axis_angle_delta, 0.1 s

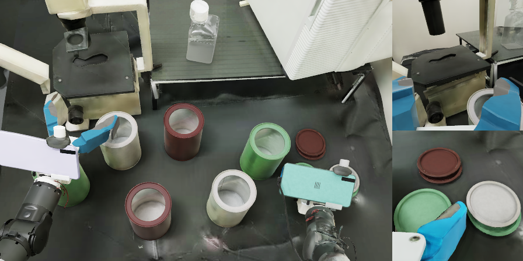R 322 -412 23, 74 -29 -60, -37 -93 0, 93. L 464 137 204, 93 -31 -17, -33 -94 -9, 94. Camera 21 -6 923, 46 -13 -88, -15 -99 7

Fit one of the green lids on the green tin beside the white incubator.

right position: -0.1 -0.3 0.0; rotation: -0.55 -0.68 -0.49 0.1; gripper: 7.6
left position: 0.0 0.0 0.0
